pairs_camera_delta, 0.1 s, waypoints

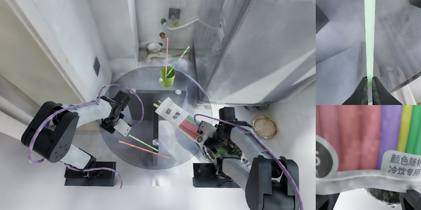R 254 173 858, -13 37 92, 60 -71 37, 70. L -223 102 879, -21 37 90, -47 77 -43, 4. Camera 859, 2 -45 -89

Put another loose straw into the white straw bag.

R: position x=+0 y=+0 z=+0 rotation rx=+0.3 ry=+0.5 rz=+0.5 grip=-1 | L: position x=+11 y=-93 z=+22 rotation rx=+4.2 ry=+4.9 rz=+3.8 grip=-3
